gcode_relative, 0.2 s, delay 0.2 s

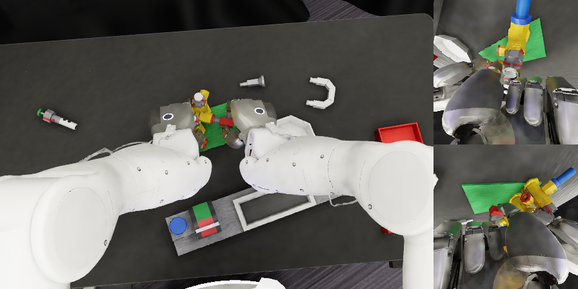R 520 -44 48, 14 32 -94, -92 40 0, 12, tips -45 -88 195, -44 -108 194, -28 -76 99, -8 -78 92, 10 -84 81. L 515 33 71, 10 -16 -98, 91 42 2, 29, tips -44 81 199, -43 121 200, -19 77 101, 2 79 94, 19 86 84. Camera 241 7 956, 25 -2 -97, -10 -100 0

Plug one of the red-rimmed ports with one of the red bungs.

T1 G91 G1 X1.4 Y2.6 Z-0.3 A0.0 B0.0 C0.0 S0.0
T2 G91 G1 X0.0 Y0.0 Z0.0 A0.0 B0.0 C0.0 S0.0
